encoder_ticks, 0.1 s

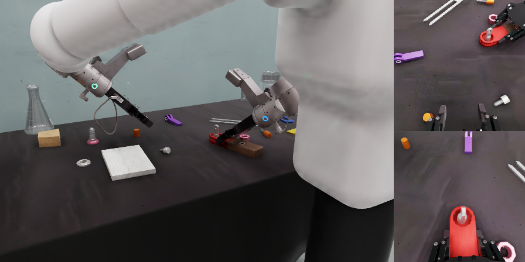R joints 9 24 -47 -110 47 42 -43, 446 -38 18, 73 24 -64, 31 -95 -1, 42. L joints -66 32 74 -39 -29 -6 -76, 554 158 70, 0 -71 -71, -100 1 0, 54. Camera -321 454 366, 83 -44 -34, -46 -89 0
2149,2322,1509,792,2583,2521,1556,42,1294,2408,2892,1609,1717,1981,1183,54

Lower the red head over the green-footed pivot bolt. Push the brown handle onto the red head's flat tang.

2150,2324,1511,793,2585,2524,1555,0,1294,2408,2892,1609,1717,1981,1183,55
